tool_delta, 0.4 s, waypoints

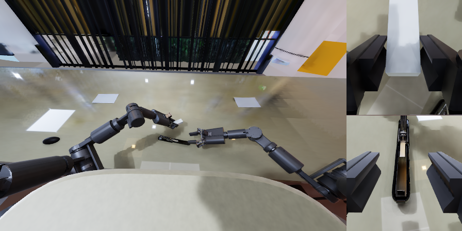R 113 625 360, -85 50 19, 22 -1 98, 45. L 12 611 469, 59 74 32, 48 1 -88, 30. Base. Head 0 49. Camera 708, 0 75 66, 100 0 0

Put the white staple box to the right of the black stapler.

R500500500500500500502 L495500505498498503496 B500500500 E499499
